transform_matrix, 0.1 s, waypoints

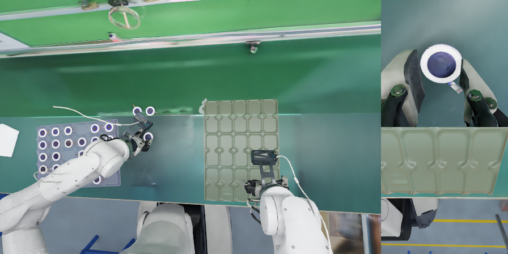R 310 -345 156, 8 0 -100, 1 -100 0, 124. L 458 92 62, 27 -21 -94, -61 -79 0, 36. Camera 453 -205 835, 6 15 -99, 0 -99 -15
right matrix: 0.997 0.009 0.077 0.310 0.009 -1.000 0.003 -0.345 0.077 -0.002 -0.997 0.156; gripper: 0.124
left matrix: 0.746 -0.610 0.267 0.458 -0.574 -0.793 -0.206 0.092 0.338 0.001 -0.941 0.062; gripper: 0.036

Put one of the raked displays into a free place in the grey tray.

right matrix: 0.998 0.007 0.065 0.310 0.007 -1.000 -0.003 -0.345 0.065 0.004 -0.998 0.155; gripper: 0.126
left matrix: 0.617 -0.755 0.222 0.414 -0.711 -0.656 -0.254 0.135 0.337 -0.002 -0.941 0.065; gripper: 0.025
